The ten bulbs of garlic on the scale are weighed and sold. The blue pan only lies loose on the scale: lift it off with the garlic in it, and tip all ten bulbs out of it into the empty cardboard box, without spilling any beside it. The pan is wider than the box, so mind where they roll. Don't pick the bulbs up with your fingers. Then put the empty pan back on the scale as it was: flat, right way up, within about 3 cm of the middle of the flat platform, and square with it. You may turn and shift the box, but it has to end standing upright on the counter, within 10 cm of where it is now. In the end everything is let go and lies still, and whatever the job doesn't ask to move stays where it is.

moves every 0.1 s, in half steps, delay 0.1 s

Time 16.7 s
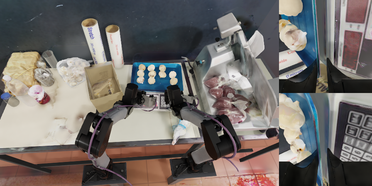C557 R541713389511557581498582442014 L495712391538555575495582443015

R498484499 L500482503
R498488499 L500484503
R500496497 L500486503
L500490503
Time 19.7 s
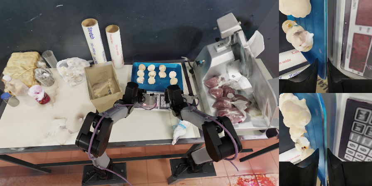C557 R541711389511555583497583445014 L496710393539552576496584445015

R500508507 L497518508
R500506507 L497518508
R498506506 L497518508
R499502504 L497518508
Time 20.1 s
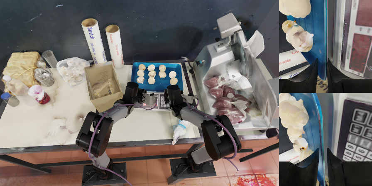C557 R541712389511556582498583444014 L496710393539552576496584445015

R499496504 L498518506
R499496504 L498518503
R499496504 L497518500
R499496504 L498518499
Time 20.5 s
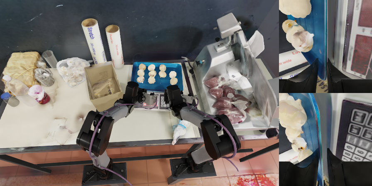C557 R540712389511556582498583444014 L496710394539551577496584446015

R499494504 L497518498
R499494504 L497516498
R499494504 L497516498
R500494503 L497516498
L497516498
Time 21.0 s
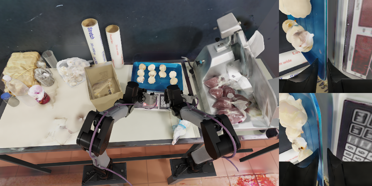C557 R540712390511556582498583444014 L496710394539551577495584446015

L497516498
L498516496
L498516496
R500500500500500500486 L497516498494502501486
R500500500500500500486 L497516498494502501486
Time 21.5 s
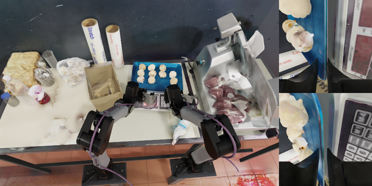C557 R540712390511556582498583444004 L496711394538552576495584445005

L500508497
L500506497
L500506497
L500506497
R499496494 L499500494500502500499
R500488493501498498498 L499492492
R499474492504498498498 L500478490503502500499
R500462490 L500464490
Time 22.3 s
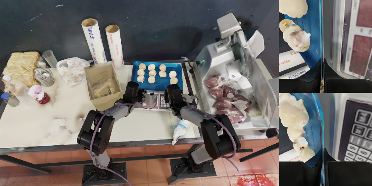C557 R540712390511556582497583444002 L496712394538552576495583445003

R500446487507498498498 L500448487506502499499
R500432490510498497498 L500434487508500499499
R501414488512498497498 L498416486510500500499
R500396490514500498498 L497398485513500500499
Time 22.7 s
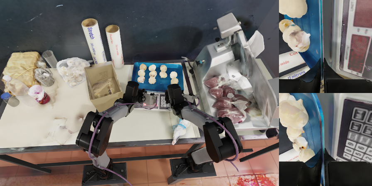C557 R541709387511559580497580441003 L497710392540555573495581441003

R499392492517500498498 L495392486516500499499
R497390498520500500498 L493388492520498500499
R498402506524500501498 L493396502523498503499
R497410513526500502498 L494402508528498503499
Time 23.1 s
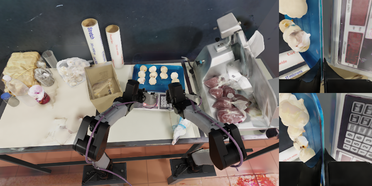C557 R542705384511562578499578438003 L497706388540559570496578437003

R496416515524502501498 L492408511528498503499
R496420515523502503498 L489412512528498503499
R496418515523502503498 L489410512528498503499
R496418515525502504498 L490412510528498503499
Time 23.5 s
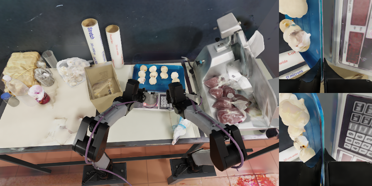C557 R541704384511561578499579438003 L497705388540558571496578438003

R497426513523502503498 L492418511525498504499
R500448510516502502498 L492442507519500505499
R502476507509502502498 L495472504510500503499
L496498499
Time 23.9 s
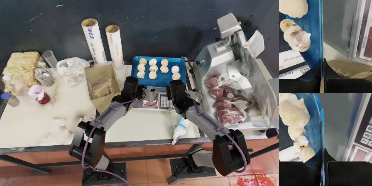C557 R541693386510553584499585447003 L496694390540550577496585447003

R504510501 L498508499
R504510501 L498508499
R503510500 L500508497
R503510500 L500508497
R503510500 L500508497
R503510500 L498508499
R501510498 L498508499
R501510498 L500510497
R501510498 L500508497
R503510500 L500508497
R501510498 L500510497
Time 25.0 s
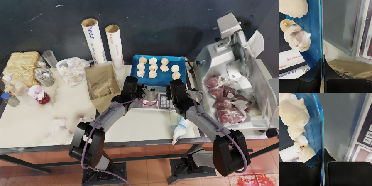C557 R541693386510552585498585448003 L496694390539549578496585448003

R501508498 L500508497
R501508498 L500508497
R503508500 L500508497
R501508498 L500508497
R502496501497498498498 L501498496497498498499
R502484504498496496498 L502488494497496498499
R503450512498490493498 L502462494499490494499
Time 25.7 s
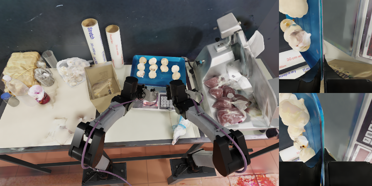C557 R540695385510554584498584446003 L496695390539551577495584446003

R505412524503484490498 L502428497502484491499
R499376537511478488498 L496394502510476487499
R492354544517474488498 L491374506517472485498
R476370542515472487498 L477392500515470484498
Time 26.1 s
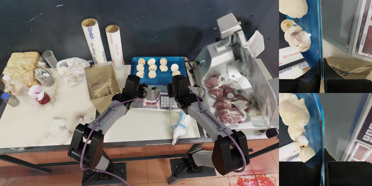C557 R541688387507557582505582443003 L496690388535553577501582443003

R464396538513470487498 L468418493511468483498
R450426535508468486498 L457450490505468484498
R443440532507468485498 L451464488505468484498
R436444531508468486498 L446470489506470482498
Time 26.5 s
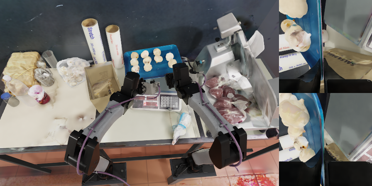C557 R535676393498555584519582447003 L491681387525548584515584448003

R430448529509468484498 L441476485507472480498
R425454523508470483498 L441486482506474479498
R428458518509472482498 L445492483507476478498
R440458507510480480498 L455498486509484474498
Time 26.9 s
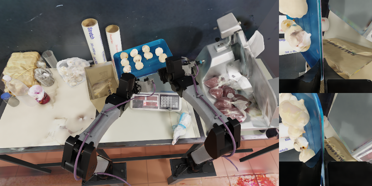C557 R523672397490553584532582452003 L481680385516545588528583452003

R450456500513486477498 L463500486511492473498
R459456491511492476498 L470502487509496472498
R463456489511494476498 L474504488509500472498
R473458492511496476498 L486502492508500473498
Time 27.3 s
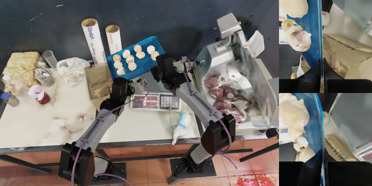C557 R516669397493551586542579456003 L475682383517539590539581457003

R481458495511496478498 L494500495507502475498
R487458497511496478498 L498498499507502475498
R488458496510496477498 L500500497507502475498
R486458495510496477498 L500498497507502475498
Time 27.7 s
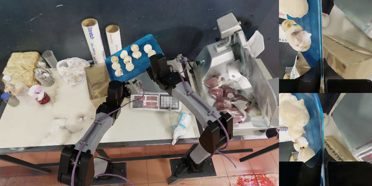C557 R513666396497549587549576459003 L473683383520535592547579460003

R486458495510494477498 L500498497507502475498
R485456496510494480498 L500494497508502476498
R485456493509494479498 L500494497505502476498
R485456493509496479498 L501494496505502476498
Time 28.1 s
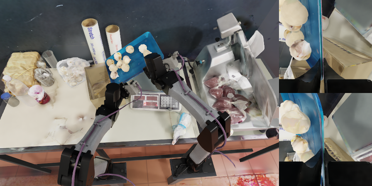C557 R510663395501546589557573461003 L473684383522530593554575462003

R485456493509496479498 L500492497507502478498
R483454492509496479498 L500492497508502476498
R482452491509496479498 L500490497508502476498
R480450490510496477498 L500488497508504476498
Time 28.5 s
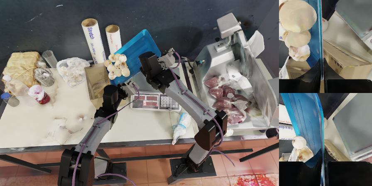C557 R508660395505543590564568464003 L473684382525525594562570465003

R478450489510496477498 L497488498508502476498
R477450487510498477498 L498488496509504474498
R477452487510498477498 L498490496508504473498
R477454487508498476498 L499492494508504473498
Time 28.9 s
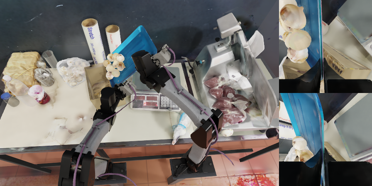C557 R503654394509539592571562467002 L471683382526518595569565469003

R477454487509498474498 L501492496506504472498
R475454486509498474498 L501494496506506472498
R475456483509498474498 L501494496506506472498
R475462483508498473498 L502498494506506472498
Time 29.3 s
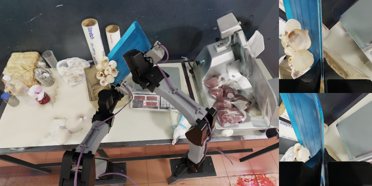C557 R498648392512532594578556471002 L470681383527509596576559473003

R475468483506498472498 L505504494503506470498
R474478485503498470498 L506514492499508469498
R473488487501500468498 L507524490497510468498
R477494490500500470498 L509528492495510471498
